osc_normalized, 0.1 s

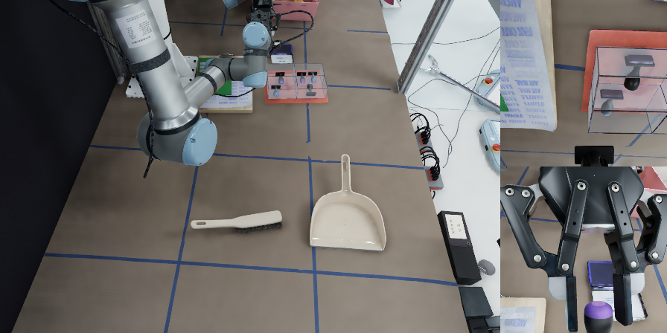R 419 17 155, 11 72 -68, 99 -1 15, 13. L 415 43 178, 12 -76 -64, 99 15 0, 38. Camera 417 -1132 1000, -3 57 -82, 100 6 1

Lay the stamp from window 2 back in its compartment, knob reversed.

[0.000, 0.000, 0.000, -0.005, 0.000, 0.000, 1.00, -0.004, 0.058, 0.045, 0.012, -0.001, 0.000, 0.13]
